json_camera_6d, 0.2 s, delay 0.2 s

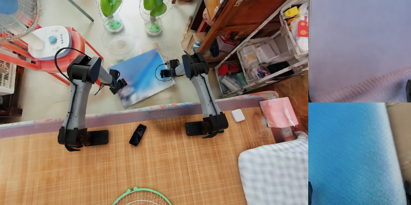R 110 -275 979, -32 -24 92, 94 -19 27, 98. L -295 -133 934, 3 2 100, 80 -61 -1, 98. Camera 920, 4 -21 -98
{"right": {"position": [0.110, -0.275, 0.979], "rotation": [-0.113, -0.952, -0.286, 0.942, -0.194, 0.273], "gripper": 0.098}, "left": {"position": [-0.295, -0.133, 0.934], "rotation": [-0.605, -0.796, 0.038, 0.796, -0.606, -0.015], "gripper": 0.098}}

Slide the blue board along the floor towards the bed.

{"right": {"position": [0.093, -0.202, 0.971], "rotation": [-0.108, -0.988, -0.113, 0.916, -0.143, 0.374], "gripper": 0.098}, "left": {"position": [-0.263, -0.128, 0.922], "rotation": [-0.509, -0.852, 0.122, 0.833, -0.524, -0.177], "gripper": 0.098}}
